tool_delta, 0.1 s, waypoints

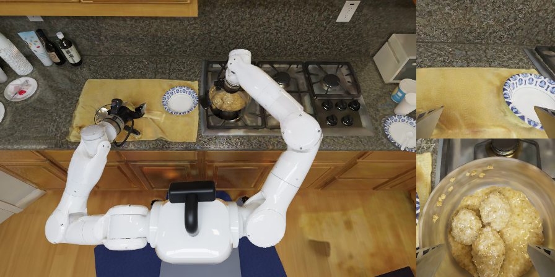R 100 877 740, -5 91 41, 100 5 -1, 70. L -322 891 677, 23 41 88, 97 -13 -19, 85. Camera 1075, 1 87 48, 100 -1 0

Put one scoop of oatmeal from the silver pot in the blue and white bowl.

R510499533496500509489
